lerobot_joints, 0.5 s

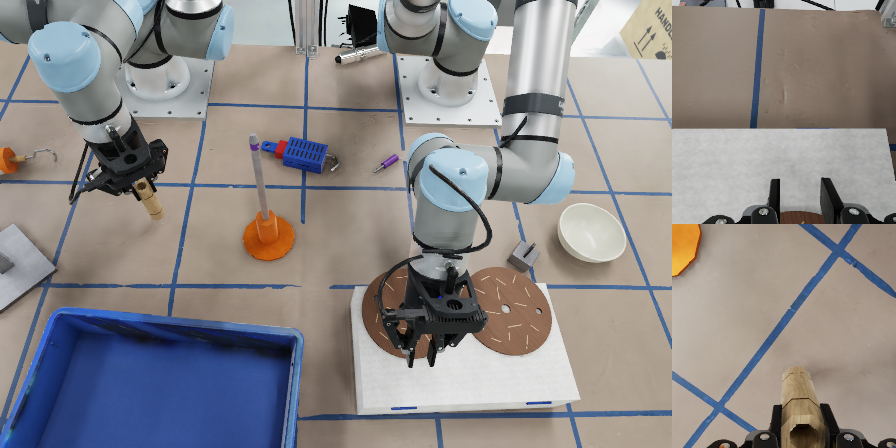R joints 83 -95 126 -121 -90 -45, 413 -294 128, 0 0 -100, 60 -80 0, 29. L joints -95 -117 -97 -26 92 -6, 725 183 142, 50 1 -87, 1 -100 0, 30. Camera 878 10 813, -50 6 -86, 2 100 6
{"right_j1.pos": 82.8, "right_j2.pos": -95.5, "right_j3.pos": 125.7, "right_j4.pos": -120.8, "right_j5.pos": -90.1, "right_j6.pos": -44.7, "right_grip.pos": 33, "left_j1.pos": -95.1, "left_j2.pos": -117.4, "left_j3.pos": -97.0, "left_j4.pos": -25.8, "left_j5.pos": 92.5, "left_j6.pos": -6.2, "left_grip.pos": 34}

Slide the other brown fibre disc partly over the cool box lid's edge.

{"right_j1.pos": 82.8, "right_j2.pos": -96.0, "right_j3.pos": 125.2, "right_j4.pos": -119.9, "right_j5.pos": -90.1, "right_j6.pos": -44.7, "right_grip.pos": 0, "left_j1.pos": -94.0, "left_j2.pos": -116.4, "left_j3.pos": -96.2, "left_j4.pos": -29.9, "left_j5.pos": 89.4, "left_j6.pos": -4.4, "left_grip.pos": 34}
